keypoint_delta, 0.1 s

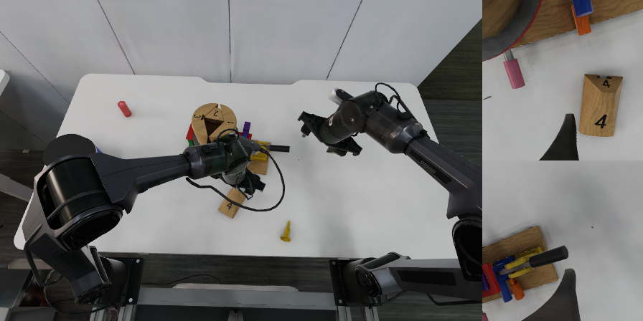R 219 560 338, -5 96 29, 84 19 -50, 71. L -4 642 252, 3 99 15, 90 4 -42, 75. Camera 765, 2 90 44, 100 -2 0

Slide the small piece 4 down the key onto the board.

R500500500496499502504501498 L500519502505500485500503496
